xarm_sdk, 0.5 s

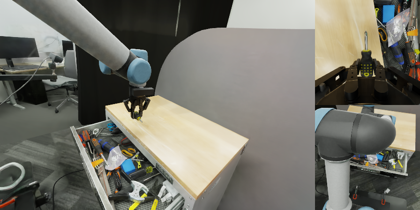R 631 135 61, -1 0 -100, -98 20 1, 29. Camera 316 -367 383, 61 68 -40, 77 -63 9
arm.set_servo_cartesian([630.7, 135.3, 61.3, 179.5, -0.2, -101.4])
arm.set_gripper_position(286)

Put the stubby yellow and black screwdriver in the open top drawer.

arm.set_servo_cartesian([628.9, 138.7, 62.4, 179.7, -0.2, -100.2])
arm.set_gripper_position(5)
